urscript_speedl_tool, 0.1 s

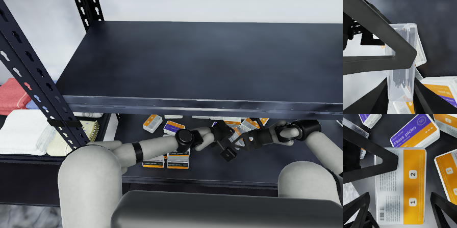R 265 707 425, -66 72 21, 70 49 52, 83. L 230 692 460, 76 52 40, -52 85 -11, 29. Camera 783, -1 78 63, 100 1 0

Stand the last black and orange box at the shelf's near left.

speedl(in_tool([-0.006, -0.009, -0.119, 0.04, 0.00, 0.02]), a=5) # right
rq_move(1) # right
speedl(in_tool([-0.014, 0.003, -0.018, -0.17, -0.06, -0.19]), a=5) # left
rq_move(255) # left
